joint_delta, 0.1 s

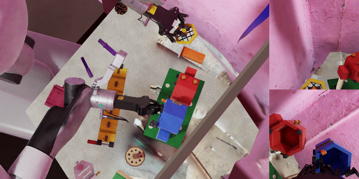R joints 48 31 -93 -105 25 43 -71, 489 -34 197, 99 13 7, 0 -52 85, 8. L joints -3 47 24 -123 -56 30 34, 484 208 173, 90 -14 -41, -16 -99 -2, 13. Camera 459 -202 1343, -5 17 -98, 96 29 0

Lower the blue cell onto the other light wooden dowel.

R471474530542446490519492 L500500500500500500500487
